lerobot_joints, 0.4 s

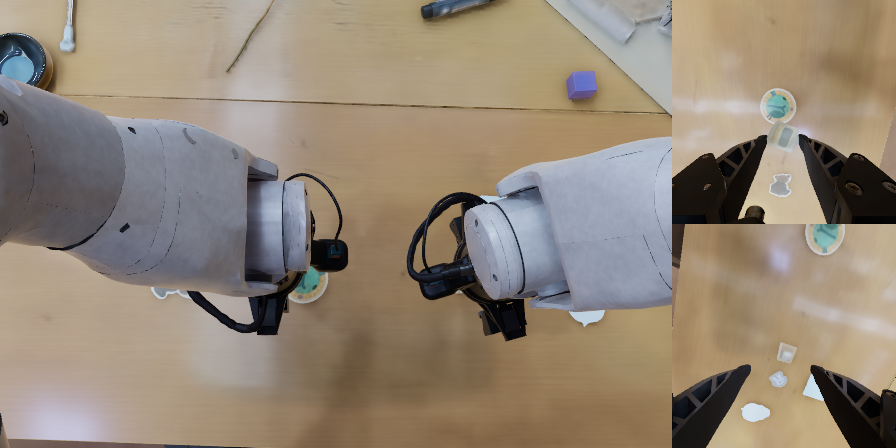R joints -134 75 104 -131 70 18 11, 261 -165 90, 0 0 -100, 96 27 0, 74. L joints 141 88 -117 -122 -104 24 -5, 267 76 74, -3 0 -100, -100 -2 3, 39. Camera 149 0 858, 23 0 -97, 0 -100 0
{"right_j1.pos": -134.3, "right_j2.pos": 74.7, "right_j3.pos": 104.4, "right_j4.pos": -130.9, "right_j5.pos": 70.4, "right_j6.pos": 17.8, "right_j7.pos": 11.3, "right_grip.pos": 90, "left_j1.pos": 141.2, "left_j2.pos": 87.9, "left_j3.pos": -116.7, "left_j4.pos": -121.6, "left_j5.pos": -104.4, "left_j6.pos": 24.3, "left_j7.pos": -4.5, "left_grip.pos": 47}

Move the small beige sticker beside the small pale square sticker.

{"right_j1.pos": -131.5, "right_j2.pos": 71.9, "right_j3.pos": 92.4, "right_j4.pos": -131.8, "right_j5.pos": 57.0, "right_j6.pos": 10.6, "right_j7.pos": 11.3, "right_grip.pos": 90, "left_j1.pos": 145.4, "left_j2.pos": 95.8, "left_j3.pos": -124.5, "left_j4.pos": -113.4, "left_j5.pos": -111.5, "left_j6.pos": 29.0, "left_j7.pos": -3.4, "left_grip.pos": 34}
